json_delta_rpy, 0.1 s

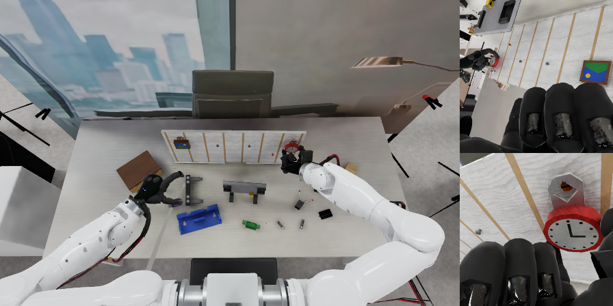R 551 -253 213, 97 -17 -15, -5 -82 58, 53, tips -33 -112 199, -22 -182 201, -19 -118 105, -9 -115 98, 5 -116 88. L 368 193 279, 3 -86 -52, 99 -5 15, 71, tips -51 106 205, -37 193 200, -13 122 113, 1 121 103, 13 122 90. Camera 22 -5 1233, 45 1 -89, -2 -100 -2

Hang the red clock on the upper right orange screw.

{"right": {"position": {"x": 2.3, "y": -0.3, "z": -0.1}, "rotation": {"roll": 0.0, "pitch": -0.4, "yaw": 0.5}, "grip": 0.11}, "left": {"grip": 0.79}}
